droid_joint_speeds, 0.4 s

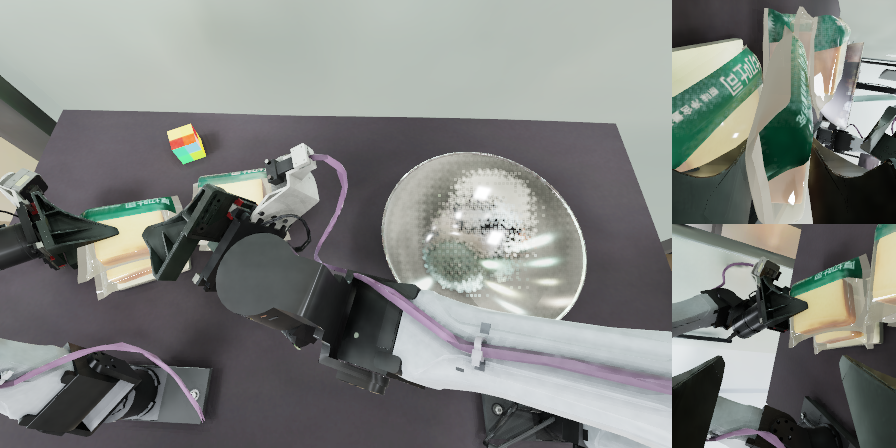R joints 74 100 60 27 24 70, 182 186 210, 63 75 -20, 20 -41 -89, 86. L joints 54 114 60 -75 64 48, 227 381 84, 56 -75 -34, 12 -32 94, 34. Camera 55 0 561, 39 4 -92, 4 -100 -2

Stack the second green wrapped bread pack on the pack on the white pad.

[0.20, 0.50, -0.20, 0.49, 0.83, 1.10, 0.00, 0.00, 0.00, 0.00, 0.00, 0.00, -0.01, 0.64]
